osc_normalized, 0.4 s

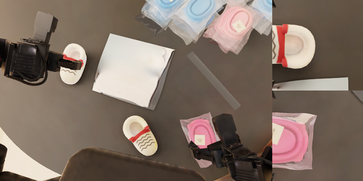R 217 -226 65, 24 17 -95, 59 -81 0, 103. L 335 333 95, 34 0 -94, -1 -100 0, 103. Camera 164 12 824, 18 6 -98, 30 -95 0

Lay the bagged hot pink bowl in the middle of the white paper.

[-0.040, -0.078, 0.010, 0.000, -0.003, 0.019, -1.00, 0.000, 0.000, 0.000, 0.000, 0.000, 0.000, -1.00]
